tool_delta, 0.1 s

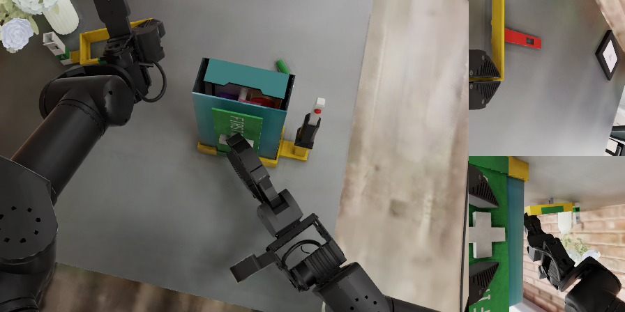R -3 777 277, -54 -1 84, 0 -100 -1, 74. L -174 833 559, -1 68 74, 98 -15 15, 4. Camera 901, 0 95 31, 100 0 0

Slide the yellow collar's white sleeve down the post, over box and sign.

R500500489500500500501 L503501490500500500496
